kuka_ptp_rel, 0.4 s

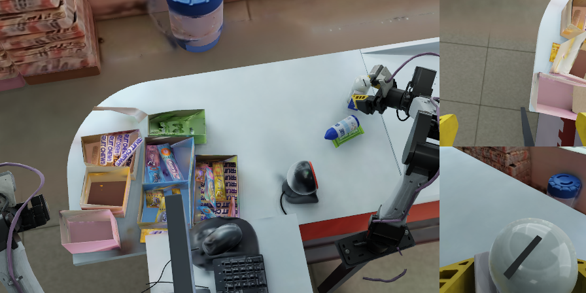R joints -35 112 65 -11 -61 -53, 419 -519 98, 72 56 -41, 62 -79 -1, 64. L joints 13 76 97 -83 5 12, 273 450 309, 48 2 -88, 0 -100 -2, 94. Camera -209 122 1504, 38 -12 -92, -31 -95 0

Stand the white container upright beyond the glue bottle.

R: PTP_REL {A1 0.23, A2 0.86, A3 -0.31, A4 0.30, A5 0.55, A6 -0.53}
R: GRIP(22.7)
